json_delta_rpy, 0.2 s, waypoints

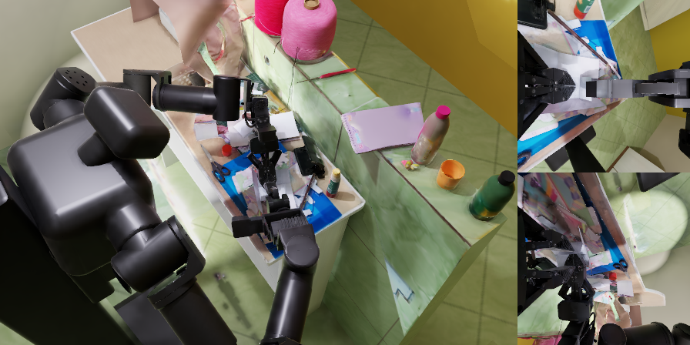R 382 -68 74, 32 73 -60, 25 55 80, 30. L 403 -32 34, -26 -59 -76, -91 41 0, 0. Camera -37 -634 1265, 30 45 -84, 83 -56 0

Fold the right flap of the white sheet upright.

{"right": {"position": {"x": 4.0, "y": 4.9, "z": 1.1}, "rotation": {"roll": -0.1, "pitch": -0.1, "yaw": -0.2}}, "left": {"position": {"x": -0.9, "y": 0.4, "z": -2.0}, "rotation": {"roll": 0.2, "pitch": 0.3, "yaw": 0.0}}}
